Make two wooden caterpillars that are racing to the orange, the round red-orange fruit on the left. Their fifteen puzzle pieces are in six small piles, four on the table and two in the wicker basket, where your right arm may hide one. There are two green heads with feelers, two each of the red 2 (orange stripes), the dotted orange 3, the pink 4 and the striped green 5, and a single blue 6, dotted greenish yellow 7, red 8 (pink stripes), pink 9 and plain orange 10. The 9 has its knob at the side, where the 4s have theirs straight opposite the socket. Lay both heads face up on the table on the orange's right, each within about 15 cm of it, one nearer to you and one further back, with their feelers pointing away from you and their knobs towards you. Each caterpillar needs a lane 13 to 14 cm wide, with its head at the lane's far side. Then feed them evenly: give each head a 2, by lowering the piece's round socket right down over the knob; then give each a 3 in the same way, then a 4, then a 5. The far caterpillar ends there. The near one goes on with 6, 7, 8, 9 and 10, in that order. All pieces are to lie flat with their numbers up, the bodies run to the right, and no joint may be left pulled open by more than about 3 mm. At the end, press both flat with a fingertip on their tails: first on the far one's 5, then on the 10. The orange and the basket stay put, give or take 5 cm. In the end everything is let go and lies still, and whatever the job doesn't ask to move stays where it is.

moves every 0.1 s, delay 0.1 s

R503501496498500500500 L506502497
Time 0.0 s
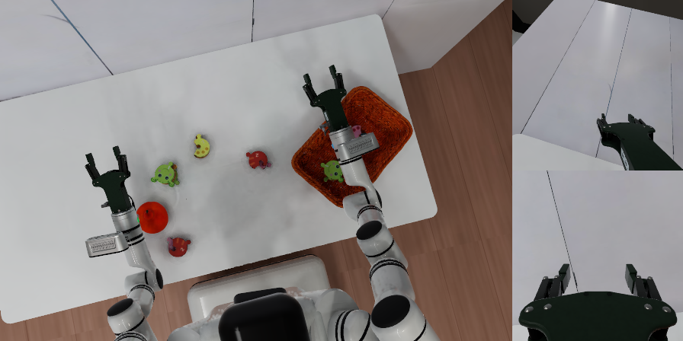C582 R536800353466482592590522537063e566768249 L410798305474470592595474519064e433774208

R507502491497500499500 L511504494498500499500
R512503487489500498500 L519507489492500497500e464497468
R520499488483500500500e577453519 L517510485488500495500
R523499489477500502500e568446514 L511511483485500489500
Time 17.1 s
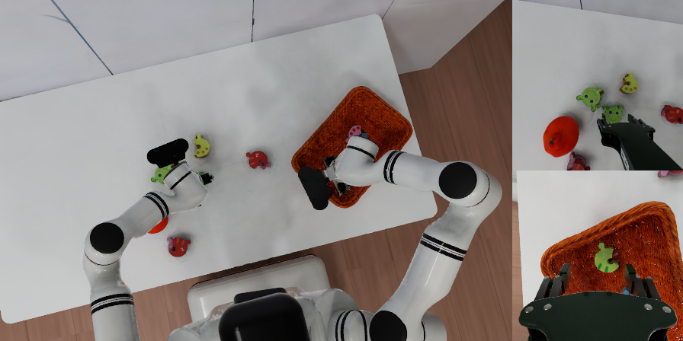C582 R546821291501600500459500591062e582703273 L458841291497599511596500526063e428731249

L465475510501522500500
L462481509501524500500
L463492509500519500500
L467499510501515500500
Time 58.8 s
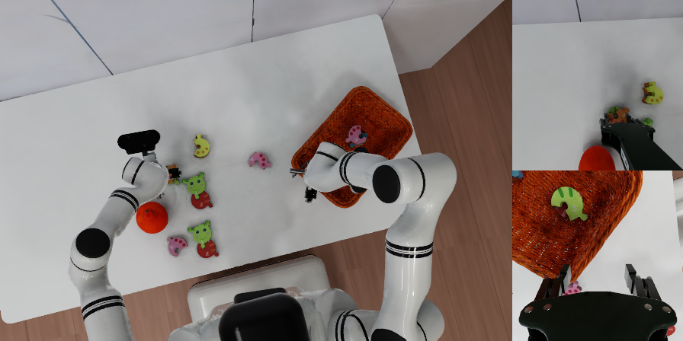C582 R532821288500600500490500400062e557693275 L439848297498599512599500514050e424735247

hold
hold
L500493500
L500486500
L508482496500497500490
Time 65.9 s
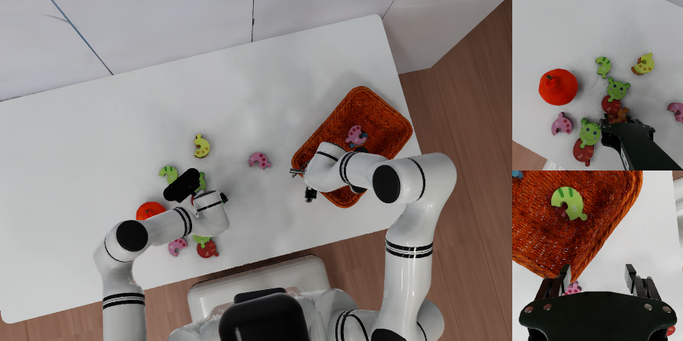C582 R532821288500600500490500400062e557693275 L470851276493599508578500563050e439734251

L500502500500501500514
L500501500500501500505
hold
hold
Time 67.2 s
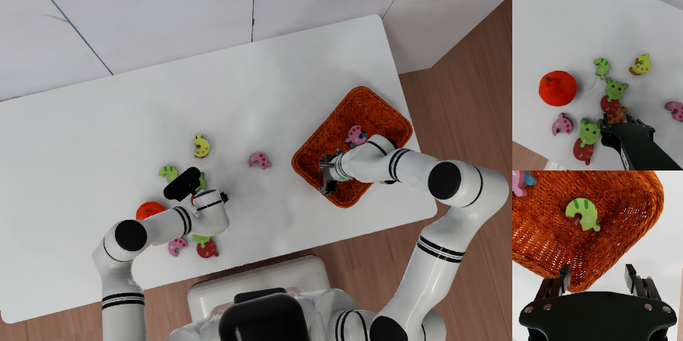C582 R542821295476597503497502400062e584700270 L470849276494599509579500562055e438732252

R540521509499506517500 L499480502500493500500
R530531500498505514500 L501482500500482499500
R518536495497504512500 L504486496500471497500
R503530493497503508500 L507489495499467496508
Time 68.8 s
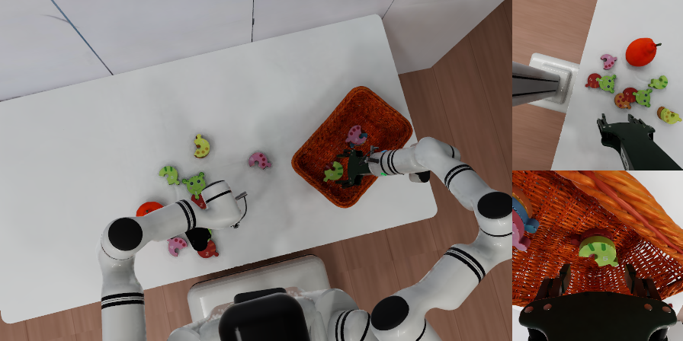C582 R553836298453588504492500400062e604724259 L481838272500600500454500589063e439728253

hold
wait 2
R499505499
R497510498
R496513498
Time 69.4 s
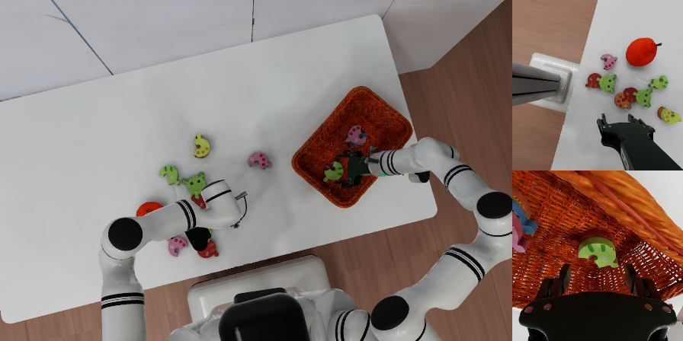C582 R552838298453588504491500400062e603726259 L481838272500600500454500589063e439728253

R497514499
R498513500
R498511500
R499508500
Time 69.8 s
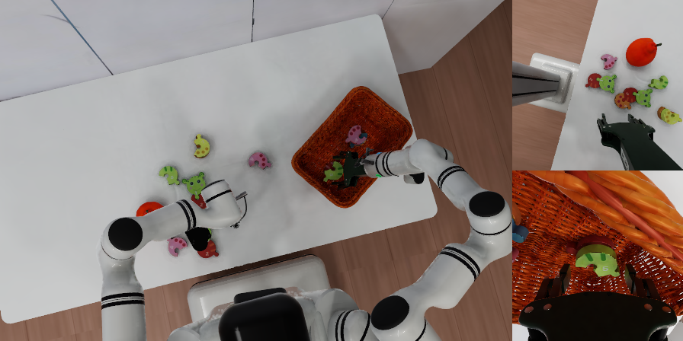C582 R551842298453588504491500400062e602730260 L481837272500600500454500589063e439728253

R500507500
R500504500500499499494
R500502500500499499494
R500500500500500500477
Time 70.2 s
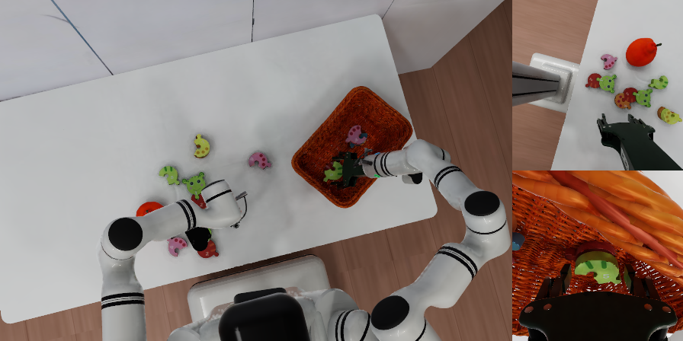C582 R551844298453588504492500400057e601731260 L481837272500600500454500589063e439728253

R500500500500500500480
R500500500500500500489
R500500500500500500489
R500500500500500500489
hold
R500492500
R500485500
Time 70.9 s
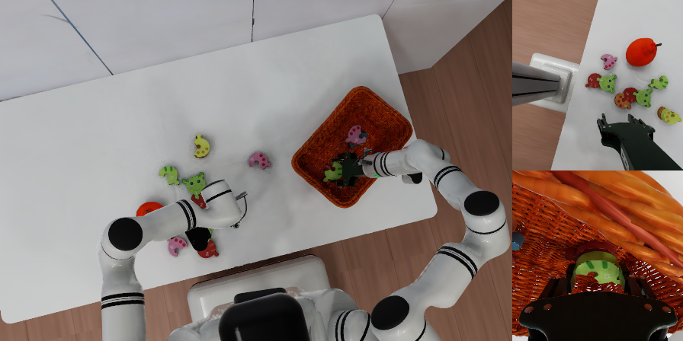C582 R551843297453588503492499400049e601729260 L481837272500600500454500589063e439728253

R499467502501498499490
R498452501501496499490
R489447500502490498490
R481451496501487497490
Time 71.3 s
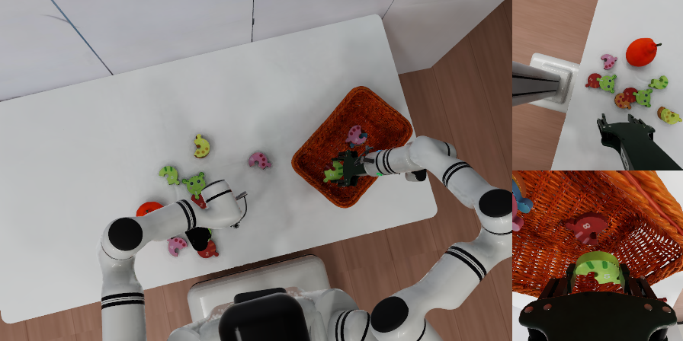C582 R548827296454589500498499400049e602718262 L481837272500600500454500589063e439728253

R463469491501484498490
R454487487502483498490
R446496481501482500490
R444498482500481500490
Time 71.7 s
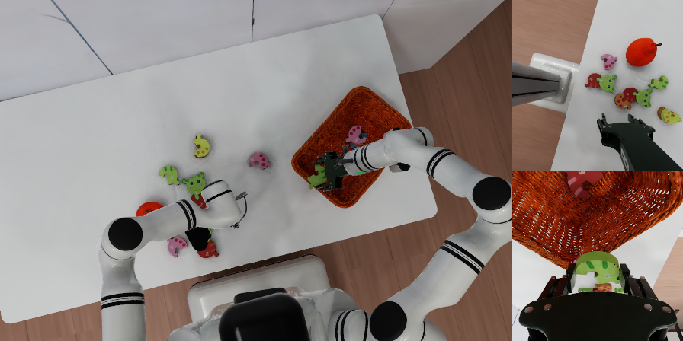C582 R531819291457590491521500402049e593710268 L481837272500600500454500589063e439728253

R443500480500481500490
R443499479500481501490
R451509481499483501490
R458519484499484501490
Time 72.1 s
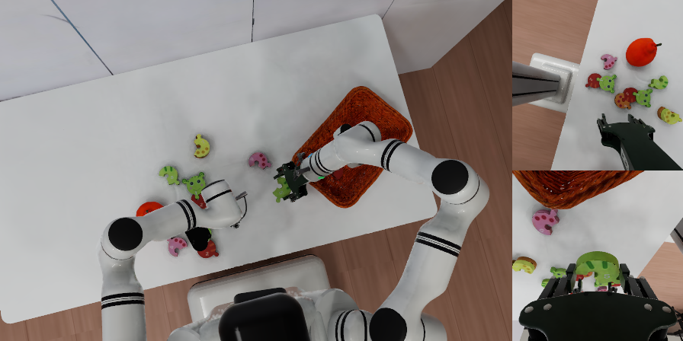C582 R510820284461590480545500411049e578716275 L481837272500600500454500589063e439728253

R469537486499484502490
R478552489498485502490
R490554489497491501490
R493548488497495501490
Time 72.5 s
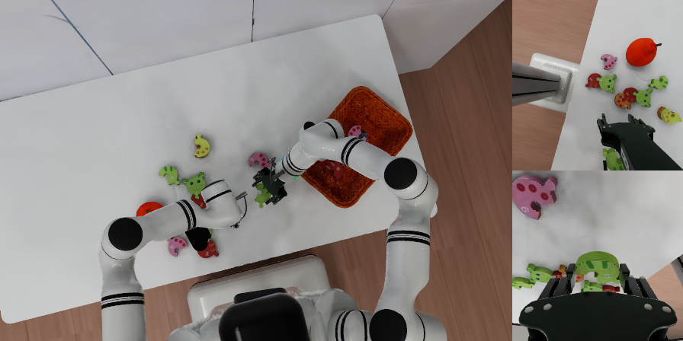C582 R501838282463589472562501422049e564731277 L481837272500600500454500589063e439728253

R497535492
R497524493
R497514495
R498508497
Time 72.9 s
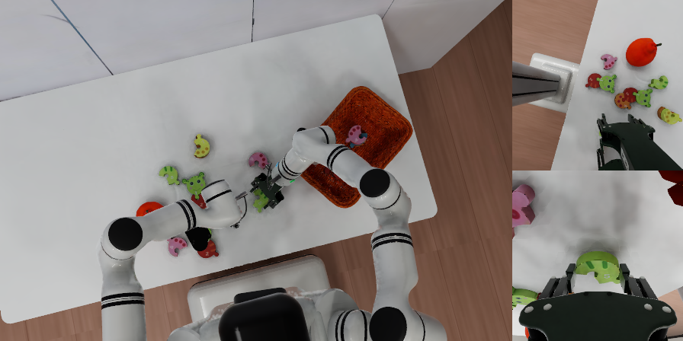C582 R501849280464589471564500423049e558741273 L481837272500600500454500589063e439728253

R499503498500501500514
R499501499500501500514
R501501500500500500510
hold
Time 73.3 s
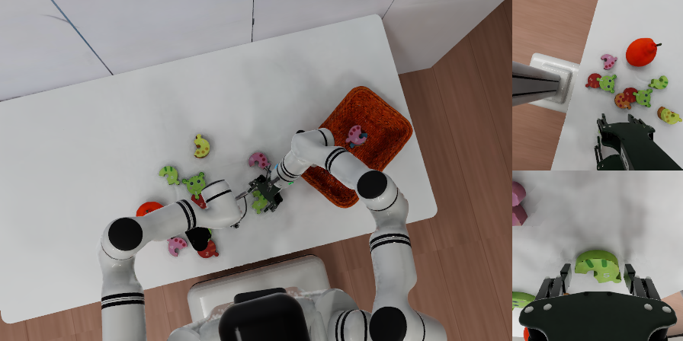C582 R501850280464588471563500422061e558743273 L481837272500600500454500589063e439728253

hold
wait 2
R500492500
R500484500
R512475498503500498500
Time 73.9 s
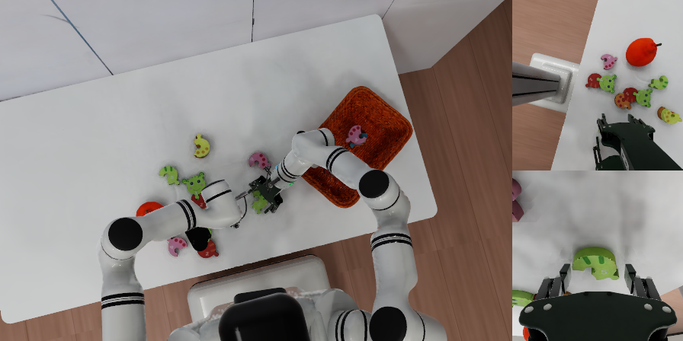C582 R500847278463588469563499422061e561738274 L481837272500600500454500589063e439728253

R524469493505500495500
R534466491508499492500
R537467493512499489500
R537468491513498489500
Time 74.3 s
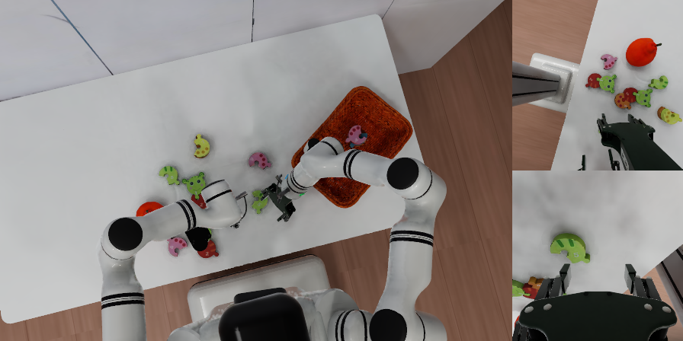C582 R513836271475594477561497421061e567719277 L481837272500600500454500589063e439728253

R534467491513497489500
R533468489513497489500
R530468488513496490500
R528471487510495492500
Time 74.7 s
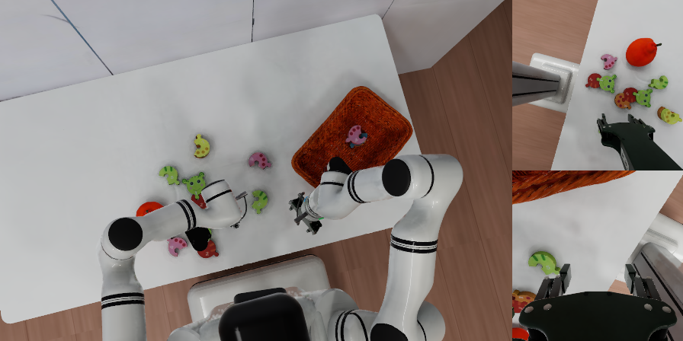C582 R531824264494600493559498419061e559695275 L481837272500600500454500589063e439728253

R527474486508494493500
R521485489505495496500e503486493
R515495494503496499500
R507499498
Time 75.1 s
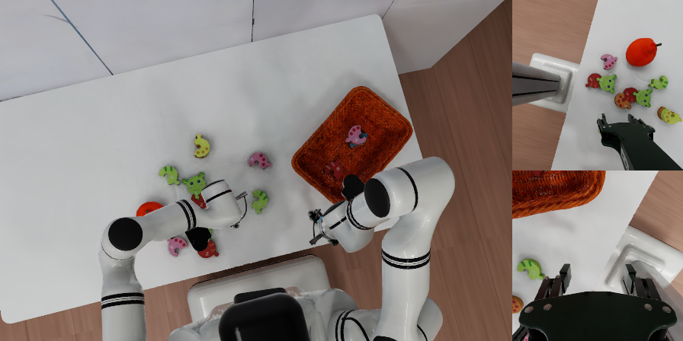C582 R540818259500600500563500423061e553684271 L481837272500600500454500589063e439728253

R503500499
hold
hold
R494501505 L493499498
R488503509500499501500 L485497496
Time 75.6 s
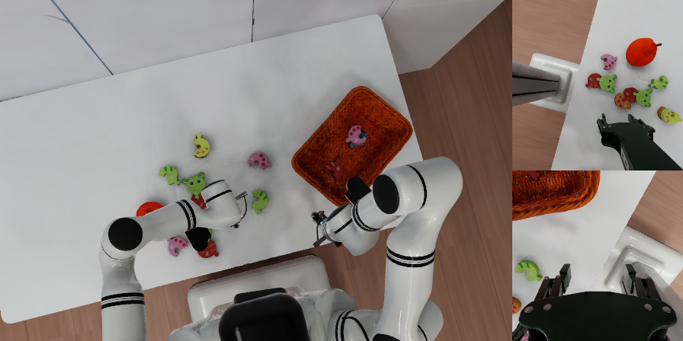C582 R540818259500600500563500422061e553685271 L481837271500600499455501589063e437728252

R474506518500493503500 L470495496
R465508524500489505500 L460493495
R458508527502483509500 L467500497
R461508525502480510500 L480508500
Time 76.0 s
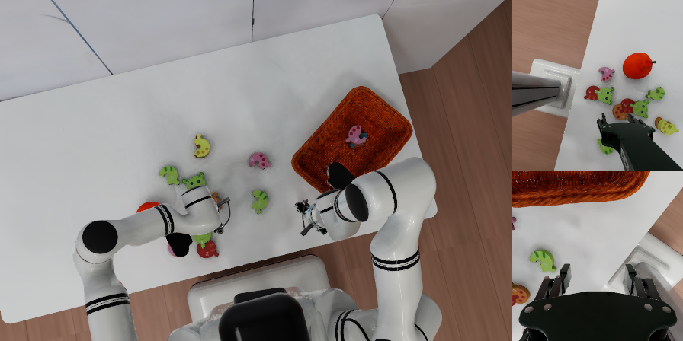C582 R527821269492600501577506436061e548687271 L468836268499600499454500589063e429726251

R465508523502478511500e535525517 L493506500
R473509524503481510500e533526515 L497502501
R474510524506479509500
R471510523508478509500
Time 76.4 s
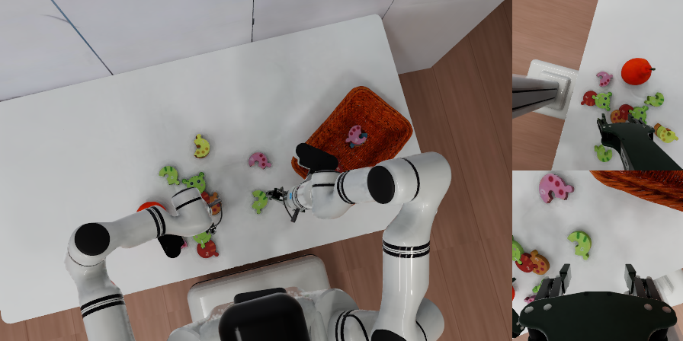C582 R512824279477597502592523469062e555695276 L467837268500600499454500589063e426726250

R469510521510477508500
R468509521511478507500
R467508521513477505500
R466509522515477504500
